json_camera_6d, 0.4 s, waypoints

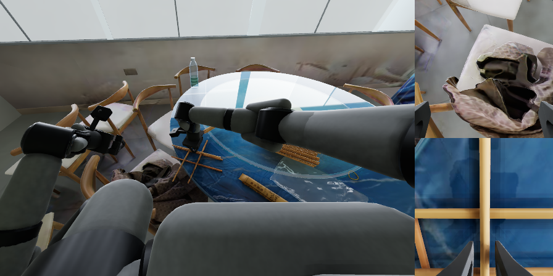R -61 58 673, -1 69 72, 31 -68 66, 17. L -361 12 525, -4 7 100, 96 27 2, 89. Base. Camera 549, 0 -70 -72
{"right": {"position": [-0.061, 0.058, 0.673], "rotation": [-0.949, -0.231, 0.213, 0.314, -0.681, 0.661], "gripper": 0.017}, "left": {"position": [-0.361, 0.012, 0.525], "rotation": [0.271, -0.959, 0.076, 0.962, 0.274, 0.023], "gripper": 0.089}, "base": [0.000, 0.000, 0.000]}

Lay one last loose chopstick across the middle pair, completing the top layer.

{"right": {"position": [-0.066, 0.049, 0.662], "rotation": [-0.954, -0.223, 0.198, 0.298, -0.688, 0.661], "gripper": 0.018}, "left": {"position": [-0.361, 0.012, 0.525], "rotation": [0.272, -0.959, 0.077, 0.961, 0.274, 0.023], "gripper": 0.089}, "base": [0.000, 0.000, 0.000]}
